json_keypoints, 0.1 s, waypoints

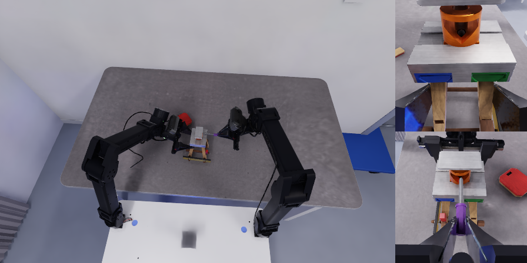R 330 -113 206, 4 76 -64, 100 -6 0, 10. L 335 4 125, -8 -92 -39, -100 8 0, 61. Camera -108 -41 973, 50 3 -86, 5 -100 0
{"right": {"points": [324.9, -205.0, 283.4, 315.2, -112.6, 206.1, 344.9, -114.3, 206.1]}, "left": {"points": [344.2, 113.9, 172.4, 294.8, 7.4, 124.9, 375.6, 0.6, 125.2]}}

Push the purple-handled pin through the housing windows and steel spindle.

{"right": {"points": [324.6, -198.9, 273.7, 318.2, -106.8, 196.4, 338.2, -107.9, 196.0]}, "left": {"points": [344.1, 115.5, 170.0, 314.8, 7.8, 121.4, 355.2, 4.4, 121.6]}}
